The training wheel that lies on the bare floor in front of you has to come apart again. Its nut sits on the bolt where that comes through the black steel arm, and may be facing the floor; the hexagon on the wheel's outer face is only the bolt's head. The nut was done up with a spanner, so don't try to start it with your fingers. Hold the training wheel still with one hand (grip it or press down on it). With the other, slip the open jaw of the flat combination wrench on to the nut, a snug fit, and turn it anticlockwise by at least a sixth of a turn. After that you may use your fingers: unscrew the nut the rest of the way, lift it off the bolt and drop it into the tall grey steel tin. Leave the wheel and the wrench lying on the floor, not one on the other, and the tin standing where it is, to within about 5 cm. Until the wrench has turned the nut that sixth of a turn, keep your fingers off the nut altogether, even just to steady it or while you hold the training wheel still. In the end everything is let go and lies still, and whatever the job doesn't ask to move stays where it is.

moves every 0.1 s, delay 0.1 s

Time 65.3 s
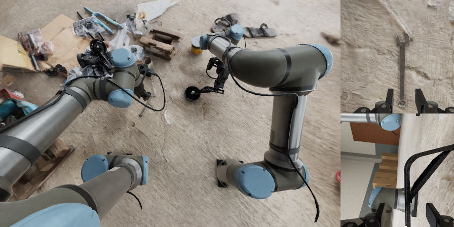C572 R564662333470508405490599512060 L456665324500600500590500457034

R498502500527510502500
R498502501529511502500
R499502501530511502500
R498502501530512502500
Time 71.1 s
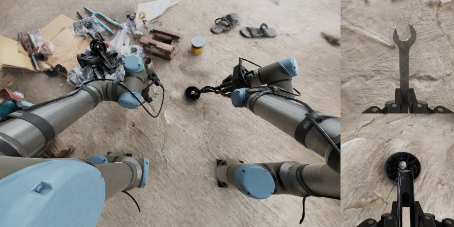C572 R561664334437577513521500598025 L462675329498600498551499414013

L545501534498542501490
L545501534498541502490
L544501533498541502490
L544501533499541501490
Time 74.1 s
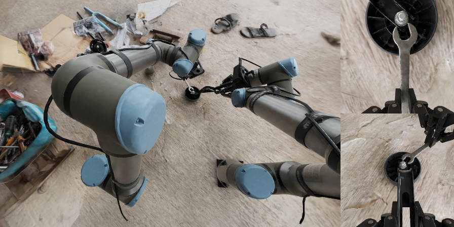C572 R561664334437577513521500598025 L519679364492600501411493455013

L504499499500502499490
L505499501500503500490
L505499501500503500490
L507500501500507500490
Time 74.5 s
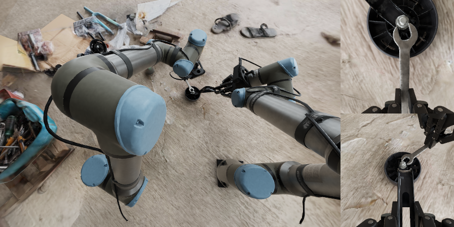C572 R561664334437577513521500598025 L520679364492600502410493457013

L509500501499510500490
L509500502499511500490
L508501501499510500490
L508501501499510500490
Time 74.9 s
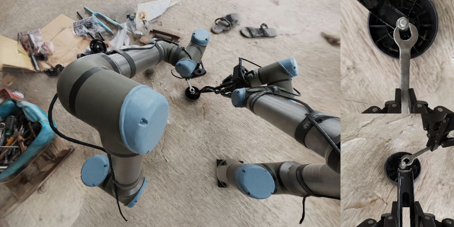C572 R561664334437577513521500598025 L523679364492600501405493469013

L509501501499510500490
L507500501499507500490
L506501501500506500490
L506501501500506500490
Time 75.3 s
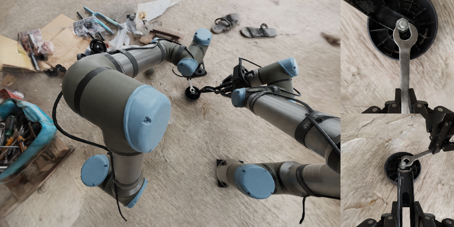C572 R561664334437577513521500598025 L526679365492600501403493478013

L506501501500507500490
L505500501499506500490
L505500501499505500490
L504500500499504500490
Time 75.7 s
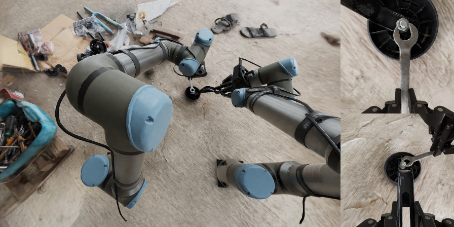C572 R561664334437577513521500598025 L528679365492600501401492486013

L503500499500504500490
L503500498500503500490
L502500498
L502500497500502500490
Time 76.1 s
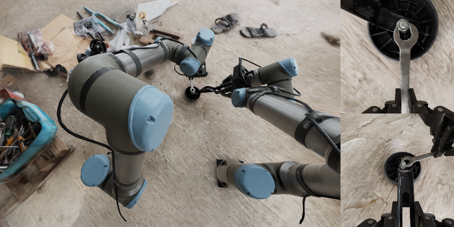C572 R561664334437577513521500598025 L529679365492600502401492490013

L502500497
L501500497
L500500498
L500500497
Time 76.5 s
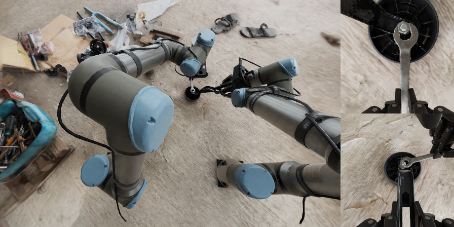C572 R561664334437577513521500598025 L529680364492600502401492491013

L501499497
L501498497
L501498497
L501498497
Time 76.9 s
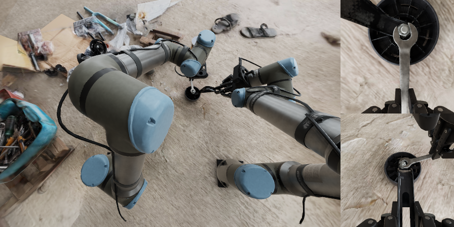C572 R561664334437577513521500598025 L529680363492600502401492491013

L501499496
L500498497
L500498498
hold
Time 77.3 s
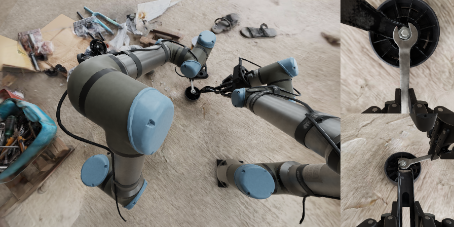C572 R561664334437577513521500598025 L530680362492600502401492491013

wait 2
L497499500500497500490
L495499500500494500490
L490499499501488500490
L487499499501485500490
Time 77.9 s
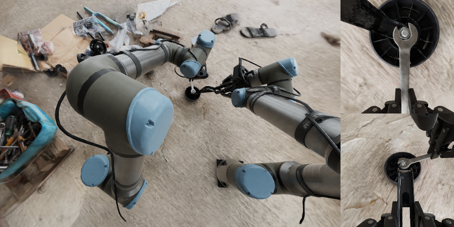C572 R561664334437577513521500598025 L528680362492600501402492484013

L484498497502480499490
L483499496502479499490
L483498494502477499490
L484499494501478500490
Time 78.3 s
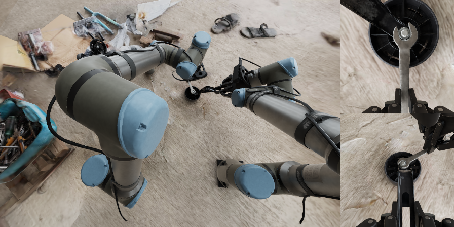C572 R561664334437577513521500598025 L523679361492600502409494459013

L485498492501478500490
L485499492502478500490
L486498490502477500490
L486499490502477500490
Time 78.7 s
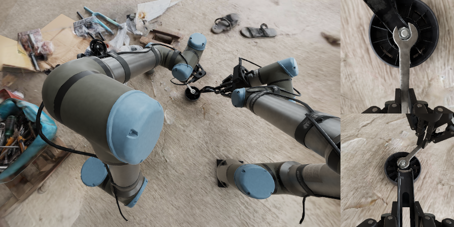C572 R561664334437577513521500598025 L517679357492600501424495435013

L488498488502478500490
L488499488502478499490
L489499487502478499490
L490499486502477499490
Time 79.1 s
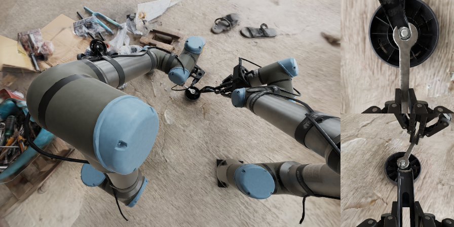C572 R561664334437577513521500598025 L513679353492600501445497417013

L492499485502478500490
L493499485502478500490
L494500484502478500490
L495500484502477500490
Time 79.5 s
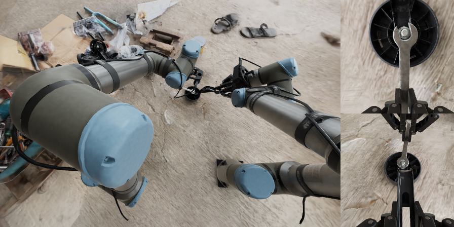C572 R561664334437577513521500598025 L511678347492600501470499404013

L496500484502478500490
L497500484502478499490
L499500483502478499490
L500500483502477499490
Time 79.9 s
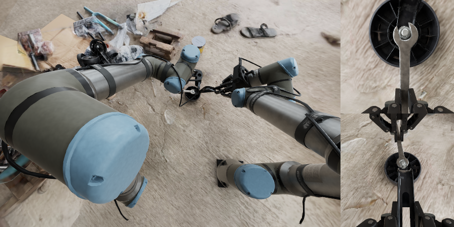C572 R561664334437577513521500598025 L510679341492600501499501400013

L502500483501478500490
L502500483501478500490
L504500483502478500490
L504500483502478500490
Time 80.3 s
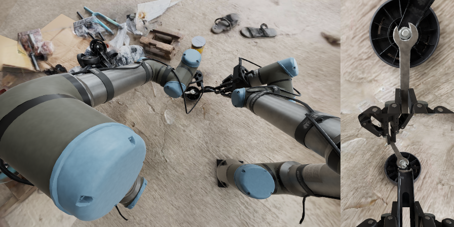C572 R561664334437577513521500598025 L510679335492600501527503404013

L506500484502478499490
L507501485501478499490
L507501487501481499490
L506501490501485500490
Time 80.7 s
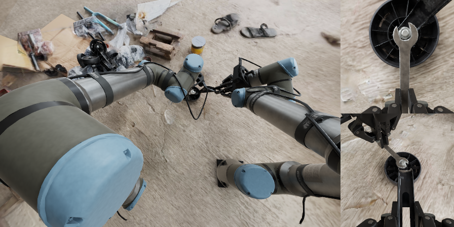C572 R561664334437577513521500598025 L513679330493600501552505415013

L503500493501491500490
L502500496501494500490
hold
hold
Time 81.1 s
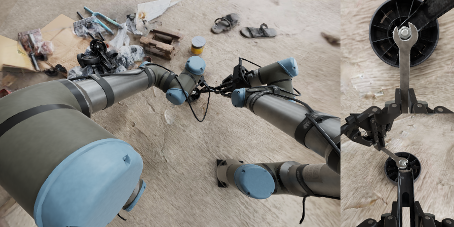C572 R561664334437577513521500598025 L514679328493600501559506420013

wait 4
L498500499
L497500498500501500490
L493499493
L490498490
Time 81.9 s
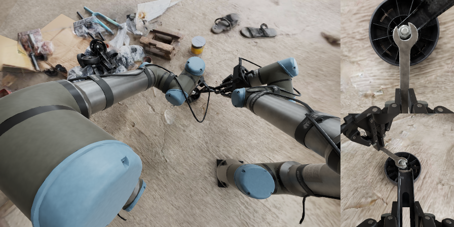C572 R561664334437577513521500598025 L513679327493600502559506419013

L487497487
L487498488500501500490
L477501494499507498490
L468505500498512497490
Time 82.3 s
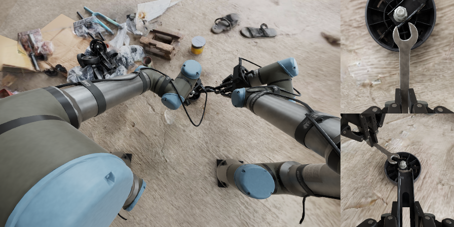C572 R561664334437577513521500598025 L508678323493600502557505418013

L461507504498515495490
L461508504498515495490
L470513503499512496490
L480518503499508498490
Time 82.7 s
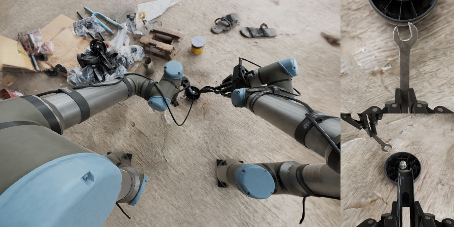C572 R561664334437577513521500598025 L494681324499600500541500409013

L492520501500503499490
L496520500
L500516499
L500513500
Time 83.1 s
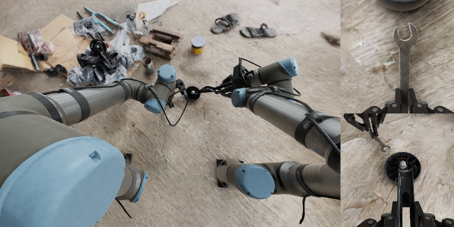C572 R561664334437577513521500598025 L492688324500600500538500407013

L500507500
L500505500
L500502499499500500517
L500502499499500500517
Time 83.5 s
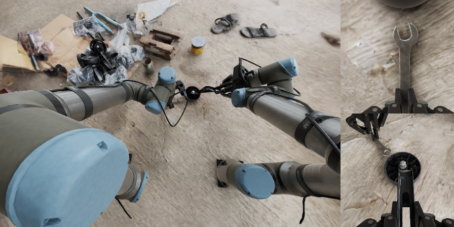C572 R561664334437577513521500598025 L492690325500600500538500407013

L500501499499500500517
L500501501500500500508
hold
hold
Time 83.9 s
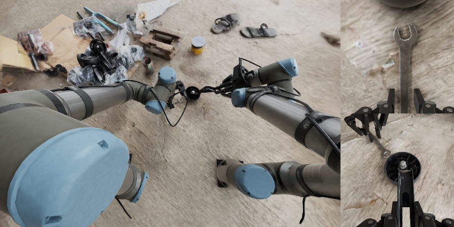C572 R561664334437577513521500598025 L492690324500600500538500407030

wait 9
L500493500
L500486500
L507469503500505501500
L514457506500511501500
L530458514500518502500
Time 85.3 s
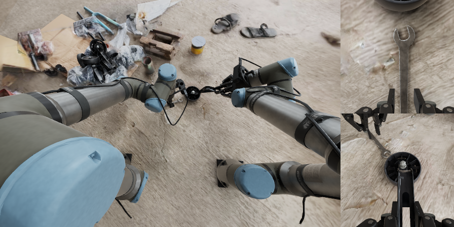C572 R561664334437577513521500598025 L494681325499600499533499405030

L538468518500521503500
L552485526500524503500
L557494529500525503500
L557501530500524503500
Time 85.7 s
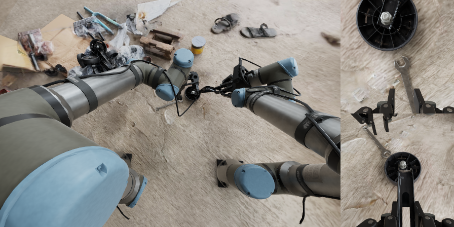C572 R561664334437577513521500598025 L511673334495600500504500400030

L552500526500522503500
L543503516500515502500
L538505507500509501500
L524506499
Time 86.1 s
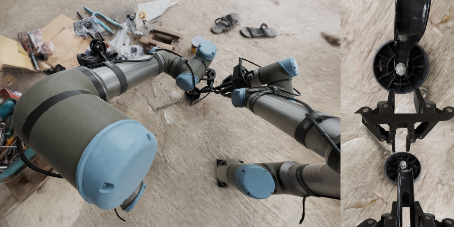C572 R561664334437577513521500598025 L527674341492600501483500401030

L516504498
L507503498
L505501499
L502501499
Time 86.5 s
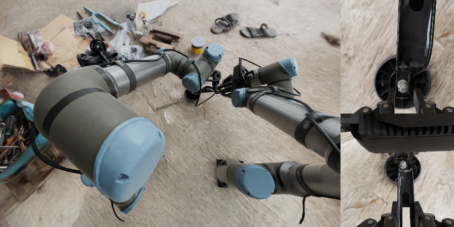C572 R561664334437577513521500598025 L531675341492600501482500402030

hold
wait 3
L500501500500503500500
L500502500500506500500
L499504501500508501500
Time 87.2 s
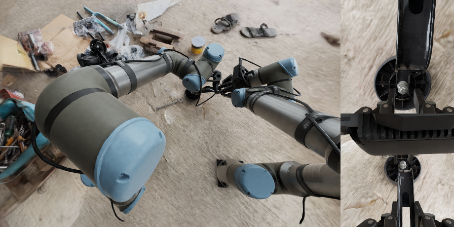C572 R561664334437577513521500598025 L532675341492600502479500402030

L499505501499508501500
L499507501499505500500
L499509500
L499509500
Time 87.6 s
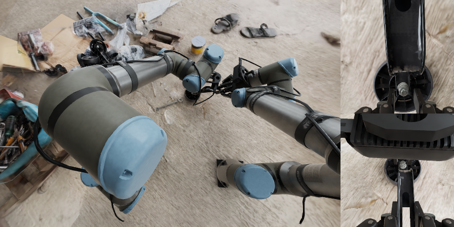C572 R561664334437577513521500598025 L531678341492600501473499404030

L499509500
L499505500
L499504500
hold
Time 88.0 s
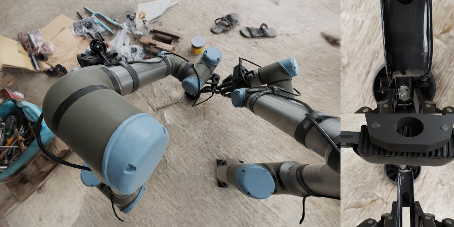C572 R561664334437577513521500598025 L531680341492600501473499404030

hold
L500500500500500500470
L500500500500500500470
L500500500500500500472
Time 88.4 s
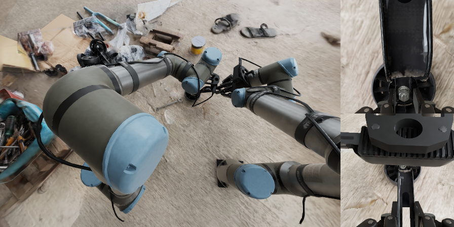C572 R561664334437577513521500598025 L531680341492600501473499404014

L500500500500500500486
L500500500500500500486
L500500500500500500486
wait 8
L500500500501483500490
L500499500503466500490
L500499500504453500490
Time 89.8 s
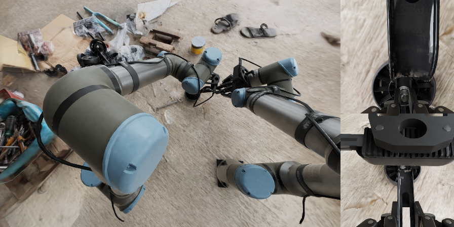C572 R561664334437577513521500598025 L531680341492600501491500400014

L500499500504453499490
L500500500503452499490
L500499500503452499490
L500499500502470500490
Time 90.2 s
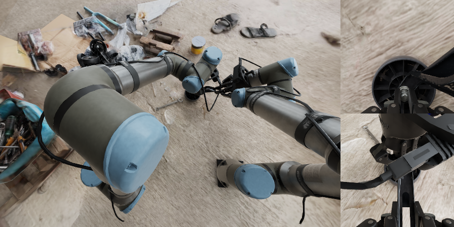C572 R561664334437577513521500598025 L531680341492600501549505413014

L500498500501487500490
L500497501
L500496501
L500494501
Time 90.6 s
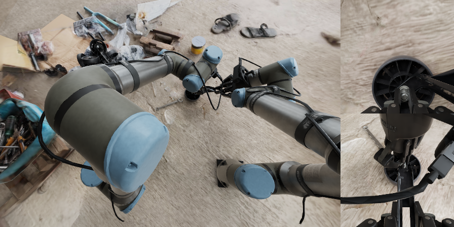C572 R561664334437577513521500598025 L531680341492600501559505419014

L500492500
L500490500
L501490500
L501493501
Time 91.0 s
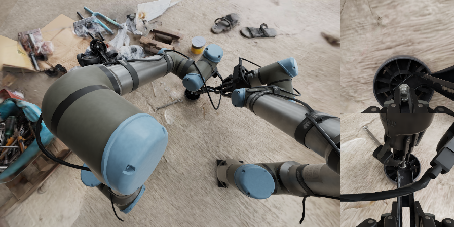C572 R561664334437577513521500598025 L531677341492600500559505419014

L501496501
L501498501
L501498501
L501498500
hold
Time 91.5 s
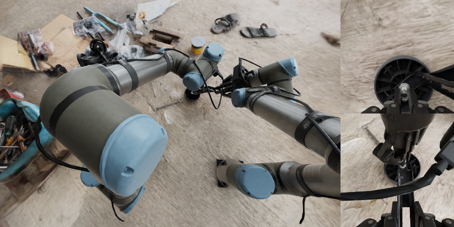C572 R561664334437577513521500598025 L531677341492600501559505419014

hold
hold
hold
R500500500500500500530 L497494501
R500500500500500500530 L494489502
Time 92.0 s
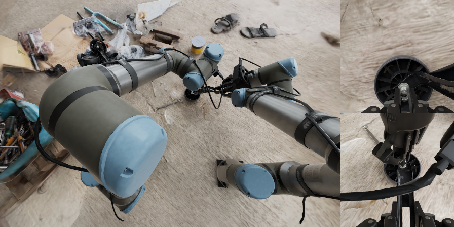C572 R561664334437577513521500598025 L531676341492600501559505419014

R500500500500500500530 L482476508
R500500500500500500522 L473468513500500499490
R500500500500500500508 L460463522500500498490
L454466527
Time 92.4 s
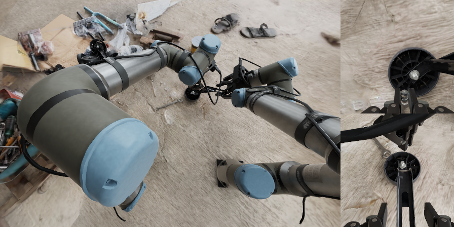C572 R561664334437577513521500598055 L523666345493600501559505419014

R505494499 L447477534500500498490
R509489498 L446487538500500498490
R517476497 L445496541500500497490
R521469496 L445498542
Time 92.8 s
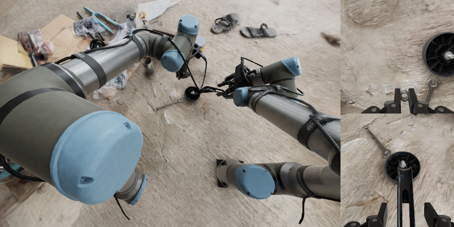C572 R564661333437577513521501598055 L503659358496600501559503419014

R524457496 L444498542500501498490
R523452496 L445498543499501498490
R519453497 L445500542499500497490
R516459497 L445500542
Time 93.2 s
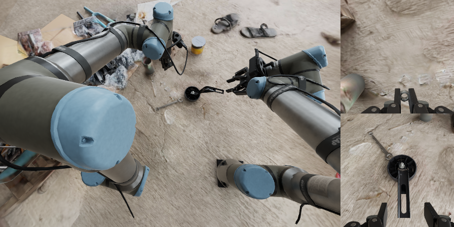C572 R572645332437577513521501598055 L483658373498600500559501419014

R510473498 L448504539
R507482499 L451507537
R503492500 L460511528
R502494500 L466511524
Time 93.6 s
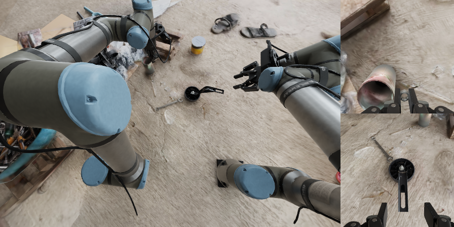C572 R575638331437577513521501598055 L465660386499600500559501419014

R501497500 L479509515
R501498500 L487506510
L495503504
L497502503
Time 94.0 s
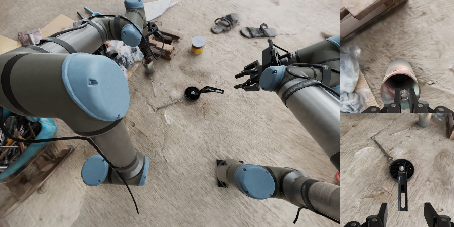C572 R575637331437577513521501598055 L459662390499600500559501419014

L498502502
L499502501
L499502501
hold
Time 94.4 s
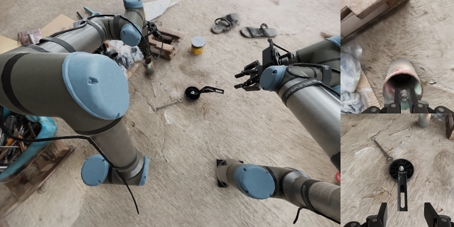C572 R575637331437577513521500598055 L459662391499600500559501419014

hold
hold
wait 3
L500500500500500499518
L500500500500500499518
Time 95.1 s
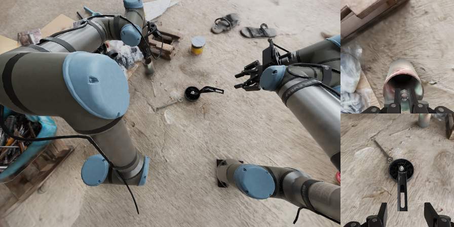C572 R575637331437577513521500598055 L459662391500600500559500419014

L500499500500500499518
L500499499500500500509
hold
hold
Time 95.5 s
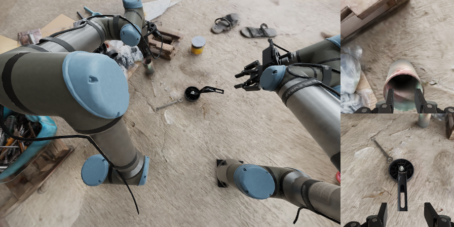C572 R575637331437577513521500598055 L459662391500600500559500419032

L501492500
L501486500
L494473495
L486465490
